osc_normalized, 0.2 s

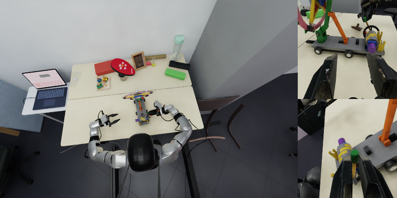R 290 -50 98, -2 95 -30, 86 -13 -49, 9. L 276 184 121, 33 -93 -15, -94 -33 1, 38. Camera 45 -41 994, 38 -2 -93, -9 -100 -2

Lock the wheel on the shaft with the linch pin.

[-0.008, 0.000, -0.019, 0.000, 0.000, 0.000, 1.00, 0.000, 0.000, 0.000, 0.000, 0.000, 0.000, 0.07]
